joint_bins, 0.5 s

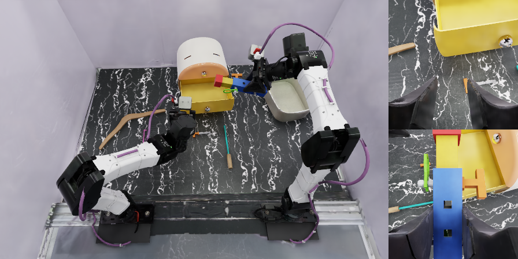R joints 5 102 111 -67 -57 -61, 384 -144 299, 20 85 -48, 98 -17 11, 32. L joints -50 79 46 6 -43 -17, 324 84 174, 94 -7 -34, -8 -100 -3, 40. Camera -178 25 951, 50 2 -86, 0 -100 -3

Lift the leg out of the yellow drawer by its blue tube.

126 57 59 168 156 103 0 128 128 128 128 128 128 113
